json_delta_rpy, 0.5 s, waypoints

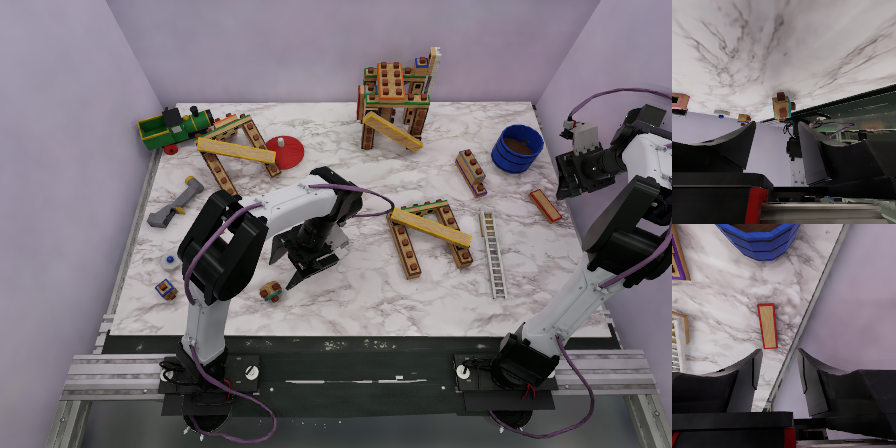R 401 -523 91, 41 8 -91, 33 -94 7, 54. L 203 157 67, -21 36 -91, -81 -59 -4, 65. Camera -107 49 848, 48 -1 -88, -1 -100 0

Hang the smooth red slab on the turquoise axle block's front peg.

{"right": {"position": {"x": -7.7, "y": 12.3, "z": -23.2}, "rotation": {"roll": 2.6, "pitch": 1.9, "yaw": 2.1}}, "left": {"position": {"x": -15.6, "y": 2.1, "z": -5.1}, "rotation": {"roll": 0.6, "pitch": 3.1, "yaw": -1.0}, "grip": 0.74}}
